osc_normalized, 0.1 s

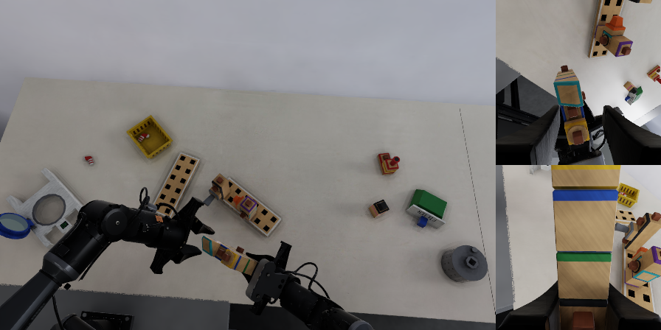R 175 -36 123, 43 71 -55, 90 -39 20, 31. L 205 67 227, 7 -57 -82, 79 -48 39, 44. Camera 71 -36 966, 39 2 -92, 6 -100 0

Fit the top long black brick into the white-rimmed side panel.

[0.000, 0.000, 0.000, 0.000, 0.000, 0.000, 1.00, 0.033, 0.060, -0.008, 0.067, -0.143, -0.080, 0.12]
